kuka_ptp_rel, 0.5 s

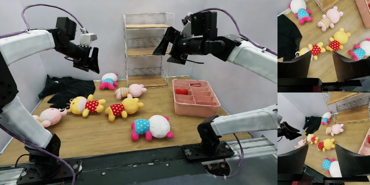R joints 33 43 59 -28 8 30, 242 -157 350, 89 41 -21, 27 -84 -47, 82. L joints -18 75 76 -39 15 9, 338 158 268, 65 -48 -59, -57 -82 4, 63. Camera -367 36 533, 86 -13 -50, -15 -99 0

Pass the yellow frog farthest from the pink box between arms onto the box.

L: PTP_REL {A1 7.74, A2 14.24, A3 11.87, A4 -13.66, A5 4.51, A6 14.00}
L: GRIP(51.5)
